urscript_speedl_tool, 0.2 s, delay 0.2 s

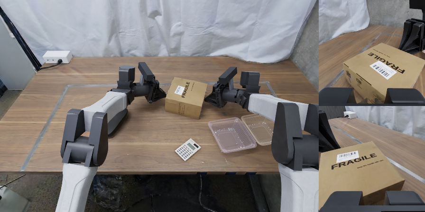R 203 586 589, -71 36 61, 66 1 75, 6. L 12 575 611, 89 24 39, 40 0 -92, 13. Camera 638, -1 73 69, 100 1 0

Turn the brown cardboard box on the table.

speedl(in_tool([0.000, -0.007, -0.001, 0.19, 0.00, -0.08]), a=5) # right
rq_move(255) # right
speedl(in_tool([-0.025, 0.103, -0.033, 0.05, -0.01, -0.05]), a=5) # left
rq_move(255) # left
